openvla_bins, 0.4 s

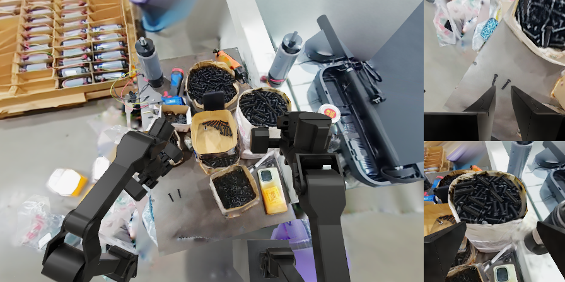R 185 -33 628, -2 -47 88, 100 -1 1, 85. L -166 115 738, -3 42 91, 65 -68 34, 18. Camera 858, 0 -39 -92

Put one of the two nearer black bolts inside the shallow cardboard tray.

128 128 128 128 128 128 253 95 71 158 125 107 92 54
